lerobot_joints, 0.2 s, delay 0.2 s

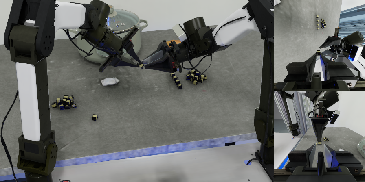R joints 20 97 52 8 -68 -37, 304 -27 158, -2 97 -23, 100 3 1, 27. L joints -30 97 75 -37 39 -42, 300 2 165, 2 -74 -67, 3 -67 75, 12. Camera -756 208 748, 83 -16 -53, -19 -98 0
{"right_j1.pos": 20.0, "right_j2.pos": 96.8, "right_j3.pos": 51.8, "right_j4.pos": 8.5, "right_j5.pos": -67.6, "right_j6.pos": -36.6, "right_grip.pos": 30, "left_j1.pos": -29.7, "left_j2.pos": 96.8, "left_j3.pos": 75.1, "left_j4.pos": -36.9, "left_j5.pos": 38.5, "left_j6.pos": -42.3, "left_grip.pos": 13}

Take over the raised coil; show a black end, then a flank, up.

{"right_j1.pos": 18.6, "right_j2.pos": 96.2, "right_j3.pos": 52.0, "right_j4.pos": 5.5, "right_j5.pos": -68.7, "right_j6.pos": -38.8, "right_grip.pos": 31, "left_j1.pos": -29.7, "left_j2.pos": 96.8, "left_j3.pos": 75.1, "left_j4.pos": -36.9, "left_j5.pos": 38.5, "left_j6.pos": -42.3, "left_grip.pos": 0}
